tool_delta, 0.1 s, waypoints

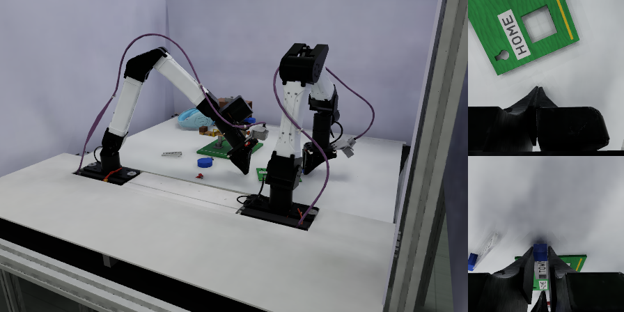R 250 499 1171, -1 100 -1, 5 -1 -100, 15. L 46 495 1164, 60 77 -23, -35 0 -94, 0. Camera 513, 0 36 93, 100 0 0

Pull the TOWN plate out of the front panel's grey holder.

R501499498502501500494 L546488507500500500500
